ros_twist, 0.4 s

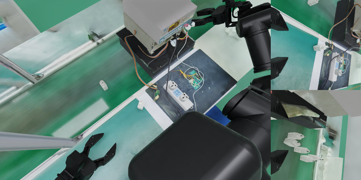R 465 -656 123, 77 16 -61, 20 -98 0, 73. L 230 110 103, 21 -75 -63, -97 -26 0, 63. Camera 145 29 776, 27 -22 -94, -63 -78 0

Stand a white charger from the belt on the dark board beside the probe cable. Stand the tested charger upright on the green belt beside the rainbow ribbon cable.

right_twist: {linear: {x: 0.096, y: -0.041, z: -0.057}, angular: {x: 0.00, y: 0.01, z: -0.11}}
right_gripper: {position: 0.062}
left_twist: {linear: {x: 0.039, y: -0.247, z: -0.007}, angular: {x: -0.01, y: 0.00, z: 0.25}}
left_gripper: {position: 0.062}
